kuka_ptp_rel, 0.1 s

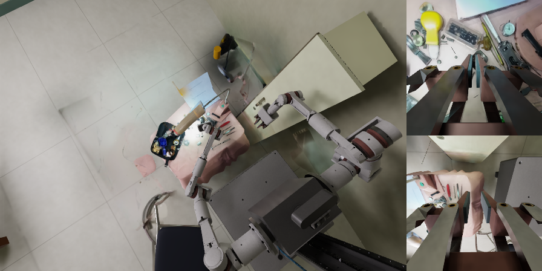R joints 60 113 80 100 37 56 70, 409 -194 283, 1 9 -100, -100 0 -1, 19. L joints -130 -101 146 -71 -14 85 -41, 651 21 30, 36 -12 -93, -29 -96 1, 5. Camera 305 258 1436, 19 -14 -97, -57 -82 0

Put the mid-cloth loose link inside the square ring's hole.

R: GRIP(20.1)
L: PTP_REL {A1 -0.04, A2 -0.11, A3 0.02, A4 0.11, A5 0.01, A6 -0.03, A7 -0.01}
L: GRIP(0.4)
